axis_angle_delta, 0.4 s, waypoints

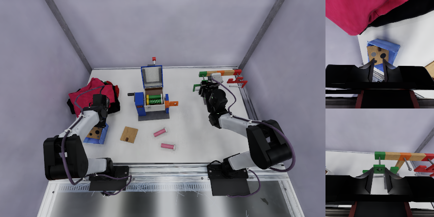R 429 -215 211, 100 3 0, 3 -100 5, 34. L 245 402 80, 29 47 -83, 4 -87 -49, 26. Camera -114 14 860, 51 1 -86, -1 -100 -2

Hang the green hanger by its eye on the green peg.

right position: 0.2 -0.1 -0.1; rotation: -0.13 0.47 -0.88 0.2; gripper: 0.0
left position: 0.2 0.3 4.7; rotation: 0.83 -0.56 -0.02 1.4; gripper: 2.6
